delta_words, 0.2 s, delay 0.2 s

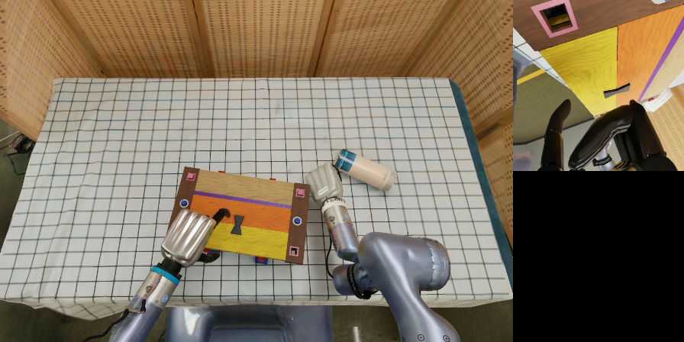R 186 814 278, 5 100 8, -39 -6 92, 19, tips -20 101 105, -40 119 134, -40 85 90, -52 87 72, -66 87 59. L -86 676 118, 69 73 1, 28 -28 92, 80, tips 21 82 127, 38 147 139, 33 85 81, 45 87 64, 61 89 53. Camera 850, -1 93 38, 100 1 0

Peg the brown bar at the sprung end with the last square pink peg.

R right 0 open 6t500500499i500499500 L left 2 up 7 away 2 tipaway 0 open 1t500500500i500499500r500500500
